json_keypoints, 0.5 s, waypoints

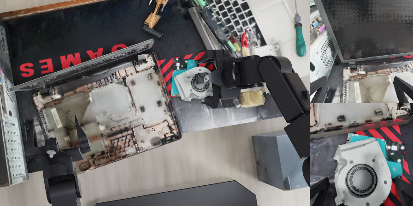R 495 -140 19, 5 62 -79, 100 -6 2, 99. L 448 238 117, 94 3 -35, 2 -100 -2, 99. Camera 363 16 1505, 7 -1 -100, -17 -98 0
{"right": {"points": [489.1, -214.0, 113.7, 435.5, -136.5, 18.4, 554.6, -143.4, 20.5]}, "left": {"points": [335.1, 235.2, 158.8, 448.8, 179.0, 115.7, 446.4, 298.0, 118.5]}}

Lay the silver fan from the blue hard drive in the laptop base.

{"right": {"points": [489.3, -212.2, 115.0, 463.8, -137.9, 19.2, 525.5, -141.0, 20.3]}, "left": {"points": [335.1, 235.2, 158.8, 448.8, 179.1, 115.7, 446.4, 297.9, 118.5]}}
